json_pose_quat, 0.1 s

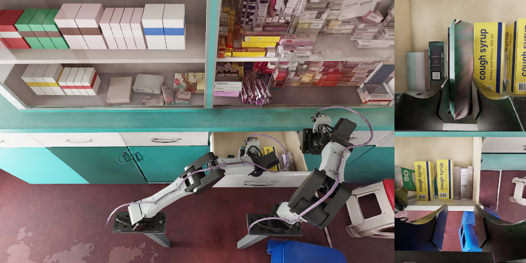R 292 -425 332, 63 2 -77, 2 -100 0, 47. L 299 -195 147, 69 3 -72, 2 -100 -3, 34. Camera -165 26 1185, 53 2 -85, 2 -100 -1
{"right": {"position": [0.292, -0.425, 0.332], "rotation": [0.005, -0.942, -0.011, -0.335], "gripper": 0.047}, "left": {"position": [0.299, -0.195, 0.147], "rotation": [0.015, -0.927, -0.004, -0.375], "gripper": 0.034}}

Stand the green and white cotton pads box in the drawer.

{"right": {"position": [0.293, -0.425, 0.332], "rotation": [0.006, -0.942, -0.011, -0.336], "gripper": 0.046}, "left": {"position": [0.299, -0.195, 0.146], "rotation": [0.015, -0.927, -0.006, -0.375], "gripper": 0.027}}
